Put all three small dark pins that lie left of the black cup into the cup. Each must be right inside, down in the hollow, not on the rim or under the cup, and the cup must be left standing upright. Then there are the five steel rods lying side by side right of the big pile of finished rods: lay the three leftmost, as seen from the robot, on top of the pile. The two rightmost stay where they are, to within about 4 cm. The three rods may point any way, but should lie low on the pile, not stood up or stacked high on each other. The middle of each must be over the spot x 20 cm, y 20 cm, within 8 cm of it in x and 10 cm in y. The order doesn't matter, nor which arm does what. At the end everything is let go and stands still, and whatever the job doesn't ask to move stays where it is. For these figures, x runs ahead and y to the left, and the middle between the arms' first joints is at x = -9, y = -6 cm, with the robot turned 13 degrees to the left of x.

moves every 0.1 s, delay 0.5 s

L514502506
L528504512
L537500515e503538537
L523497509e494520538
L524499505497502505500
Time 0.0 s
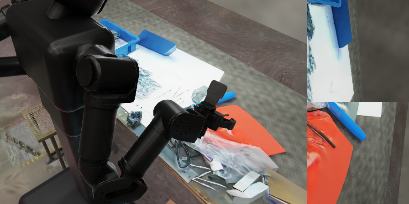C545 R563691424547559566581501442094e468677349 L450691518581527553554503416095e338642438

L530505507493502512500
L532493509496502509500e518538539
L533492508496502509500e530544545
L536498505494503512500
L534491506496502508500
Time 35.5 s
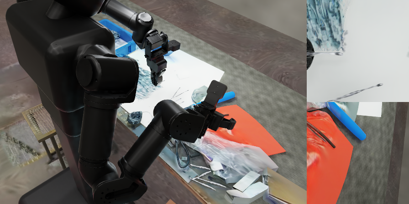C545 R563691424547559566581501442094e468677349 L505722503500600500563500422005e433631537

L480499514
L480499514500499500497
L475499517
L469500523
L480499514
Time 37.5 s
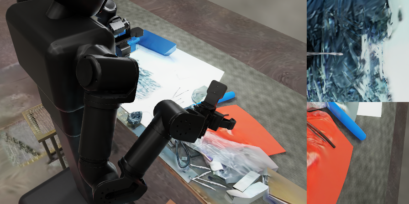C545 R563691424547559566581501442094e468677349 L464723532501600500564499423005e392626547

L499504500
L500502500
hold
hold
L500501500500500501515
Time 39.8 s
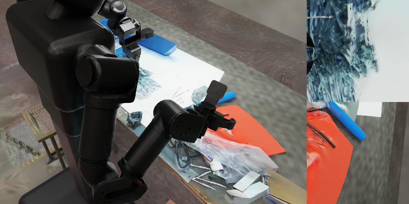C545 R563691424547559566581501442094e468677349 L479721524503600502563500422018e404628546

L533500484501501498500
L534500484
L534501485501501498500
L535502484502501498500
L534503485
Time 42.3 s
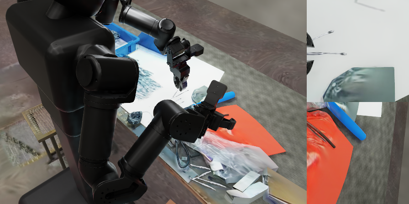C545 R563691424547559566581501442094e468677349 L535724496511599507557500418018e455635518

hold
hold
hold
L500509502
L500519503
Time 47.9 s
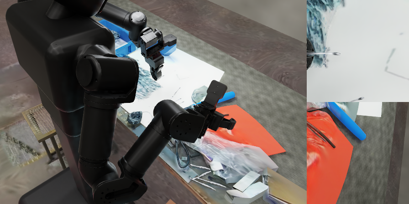C545 R563691424547559566581501442094e468677349 L506721511511599508561500421004e425637539

L465501515500498500497
L476501508
L476501509
L471501511
L467502514
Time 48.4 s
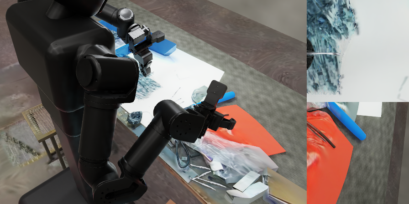C545 R563691424547559566581501442094e468677349 L492720518511599509563500422004e412634544

L477501508500499500497
L483505505
L485508505
L484509505
L487507504
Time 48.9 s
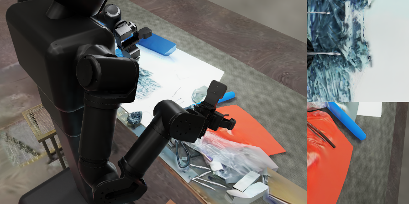C545 R563691424547559566581501442094e468677349 L478720525511599509564500423004e397631546

L490506502
L493504501
L496505500
L498507500
L497509500
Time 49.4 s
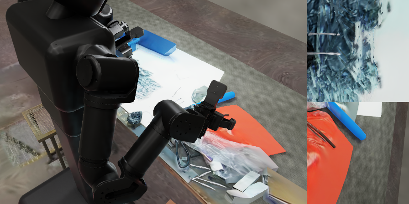C545 R563691424547559566581501442094e468677349 L470722528511599510565500424004e389630546

L497510500
L498508499
L499505499
L500503499
L500502500
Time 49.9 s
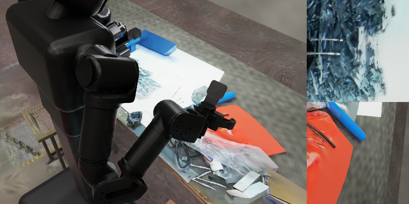C545 R563691424547559566581501442094e468677349 L467724529511599510565500424004e387630545

L500502499
hold
hold
L500501500500500500515
L500501500500500500515
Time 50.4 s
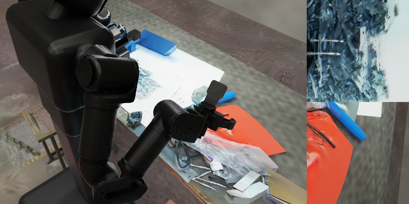C545 R563691424547559566581501442094e468677349 L467726529511599510565500424004e387631545

L500501500500500500512
L500501500500500500505
hold
hold
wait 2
L506488496499499501500
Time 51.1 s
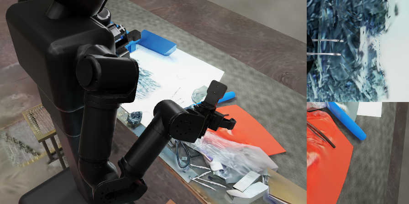C545 R563691424547559566581501442094e468677349 L467727529511599510565500424017e387631545

L513476493499497501500
L527479489499496500500
L533491484498496500500
L534498482498496501500
L533498485499495501500
L533499484499495501500
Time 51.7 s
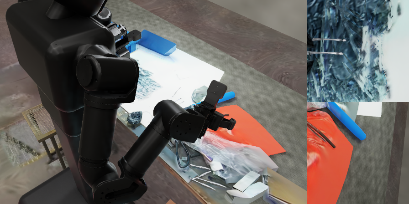C545 R563691424547559566581501442094e468677349 L467725528509599509566501425018e389631545

L533499483499496501500
L533499483498496501500
L533499483498495501500
L532499484499495501500
L532500483498495501500
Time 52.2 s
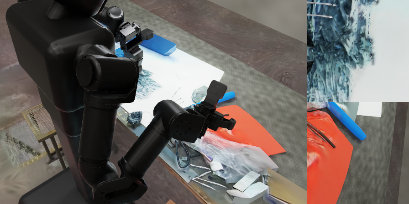C545 R563691424547559566581501442094e468677349 L483721520507600507572500431018e403634545

L533501484498495502500
L533502484499495502500e537497486
L533502483499495501500e536495484
L532503486499495501500
L529504487499495501500
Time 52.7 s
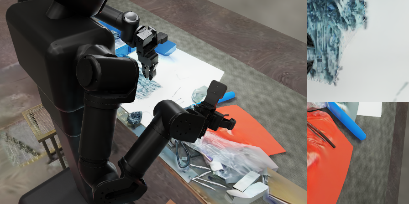C545 R563691424547559566581501442094e468677349 L500721511505600505577499436018e421638540

L518502492499497501500
L514501493499498501500
L515501493499497501500
L515501491
L512501494499498500500
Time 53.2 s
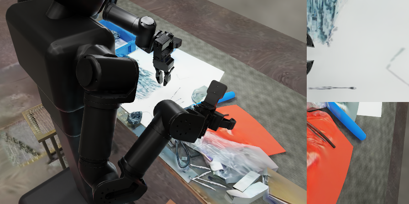C545 R563691424547559566581501442094e468677349 L516723503502600502582500443018e437638532

L509501495
L506500496
L505500497499499501500
L506500497
L507499496
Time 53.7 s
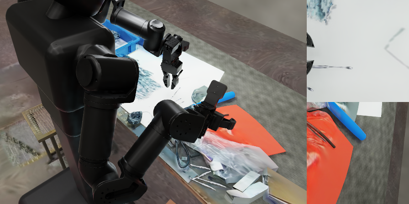C545 R563691424547559566581501442094e468677349 L523724499501600501585500447018e445639526

L507499496499498500500
L506499496
L503500498
hold
hold
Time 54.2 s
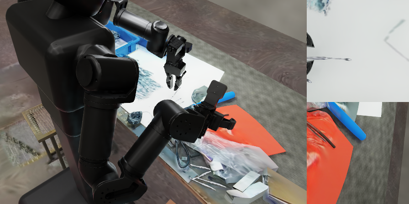C545 R563691424547559566581501442094e468677349 L527725497500600501585500448018e448640523

hold
hold
L500508499500502500500
L499518500500505500500
L497521501500504501500
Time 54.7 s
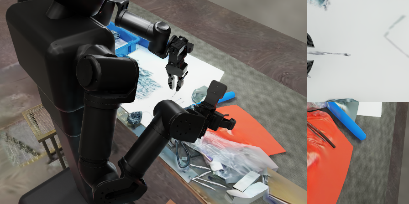C545 R563691424547559566581501442094e468677349 L528725496500600500586500449018e450640521

L497518502
L499512501
L499509500
L500505501501500500483
L500502501501500500483
L499502501501500500489
L498502501
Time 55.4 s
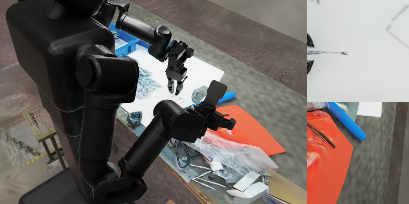C545 R563691424547559566581501442094e468677349 L528732496500600499584500446018e451642519

L498502501
L498502501
L498495501
L498488501
L499475501
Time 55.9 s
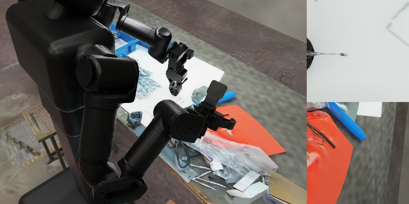C545 R563691424547559566581501442094e468677349 L529733496500600500584500446004e451642518

L501465501
L502476501
L502491501
hold
hold
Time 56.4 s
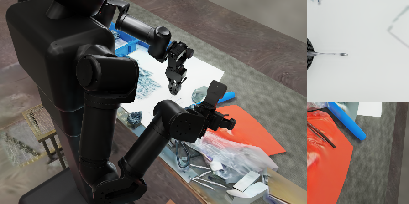C545 R563691424547559566581501442094e468677349 L528730496499600500584501446004e451642519

hold
L486499507500502500497
L473499512500504500497
L466499517500505500497
L466498514500506500497
L468498514501506500497
L468499513500506500497
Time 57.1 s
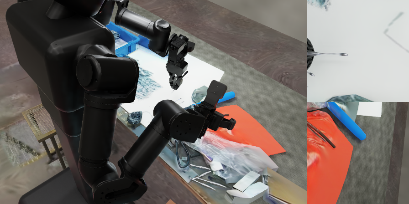C545 R563691424547559566581501442094e468677349 L528723496500600500584500445004e449638523

L467499514500506500497
L467499515501506500497
L467498514500506500497
L467498514500506500497e471487515
L468499515500505500497e472486513
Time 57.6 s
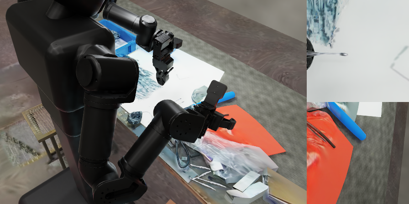C545 R563691424547559566581501442094e468677349 L511722503500600500579500438004e435637534

L467498515501506500497
L466499515501506500497
L467499514500505499497
L468499514500504499497
L469499514500503500497
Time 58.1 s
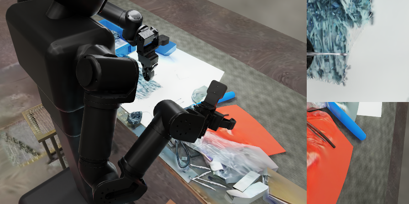C545 R563691424547559566581501442094e468677349 L495722511499600499572500431004e420634542

L474499511
L483500507500502500497
L488504505
L489506505
L488507505
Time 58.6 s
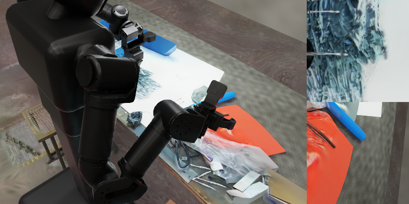C545 R563691424547559566581501442094e468677349 L478721518500600500566500425004e405630546

L490507503
L492506502
L495504501
L497505500
L498506500
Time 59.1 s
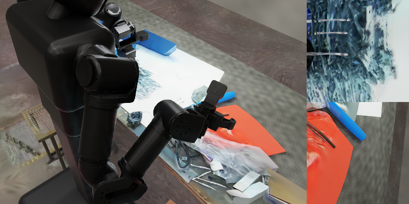C545 R563691424547559566581501442094e468677349 L470723522500600500565500424004e398628547

L497508500
L498508501
L499505500
L500502500
hold
